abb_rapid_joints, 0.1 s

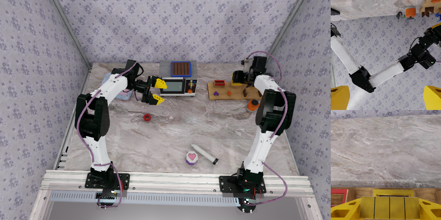R joints -10 121 92 -17 -13 -5, 559 -366 101, 70 10 -71, 4 -99 -10, 45. L joints -13 111 89 -48 73 -108, 357 56 207, -13 -95 -28, 99 -14 3, 69. Camera -167 13 906, 53 4 -85, 3 -100 -2
T_ROB_R: MoveAbsJ [-9.6,120.8,91.7,-17.1,-12.8,-4.7], vmax, fine, tool0;
T_ROB_R: g_MoveTo 45.5;
T_ROB_L: MoveAbsJ [-13.3,110.5,88.9,-48.5,73.4,-108.0], vmax, fine, tool0;
T_ROB_L: g_MoveTo 69.4;

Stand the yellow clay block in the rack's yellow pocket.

T_ROB_R: MoveAbsJ [-9.5,121.7,90.8,-15.5,-12.0,-4.7], vmax, fine, tool0;
T_ROB_R: g_MoveTo 33.7;
T_ROB_L: g_MoveTo 70.1;
